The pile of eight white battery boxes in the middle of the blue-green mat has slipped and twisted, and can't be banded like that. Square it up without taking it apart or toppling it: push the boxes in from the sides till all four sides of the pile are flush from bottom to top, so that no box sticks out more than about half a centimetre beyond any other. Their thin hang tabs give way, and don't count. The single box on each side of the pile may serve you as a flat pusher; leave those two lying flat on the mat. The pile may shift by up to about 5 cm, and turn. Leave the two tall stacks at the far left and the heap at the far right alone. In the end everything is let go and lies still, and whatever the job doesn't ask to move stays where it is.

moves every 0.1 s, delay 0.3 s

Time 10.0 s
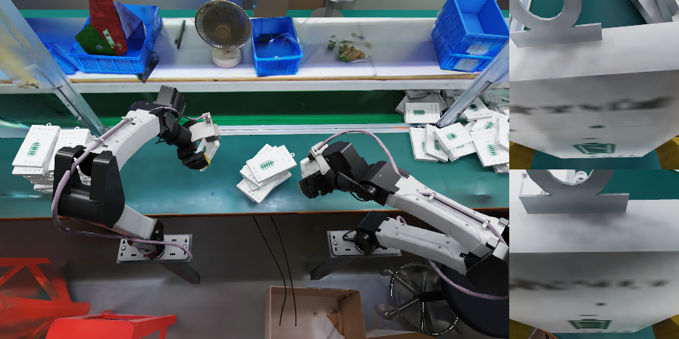C562 R546685340463579549581502558077 L469686362553584510521499402080

R479512488513482509490 L548488507502527467490
R483513494508488505490 L539493502502522476490
R484509498505492503490 L532497497503519483490
R487505504503497501490 L525498491504516489490
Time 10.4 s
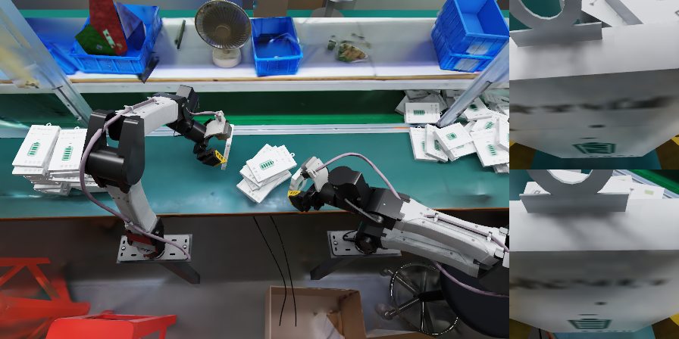C562 R536685335436556553566503575077 L485689366576563485487493401080

R489505507 L520500489504513492490
R493502505 L513498491503509494490
R496499502 L508496494501505495490
R497495500 L506494496501503495490
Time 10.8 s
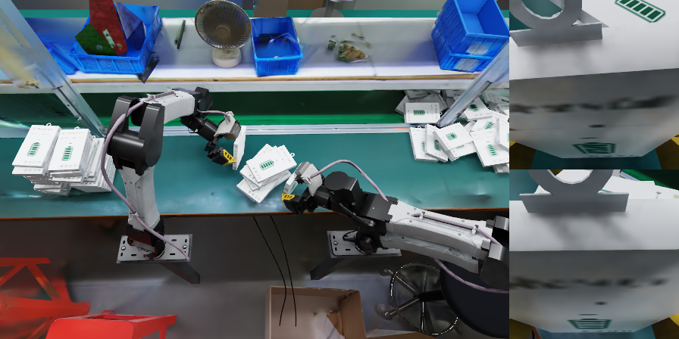C562 R531689336431550552560500580077 L493691366579554471468495405080

R498494501501500503490 L505494497500502495490
R498494501501500503490 L505494497500502495490
R498494501 L505494497500502495490
R498496500 L505495497500501496490
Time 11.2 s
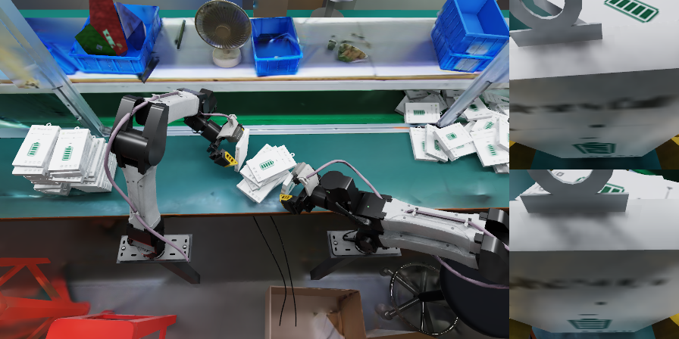C562 R530691336431552551559499580077 L495691364578554468464497407080

R499496500 L504496498499501497490
R499498500 L502498499
hold
hold
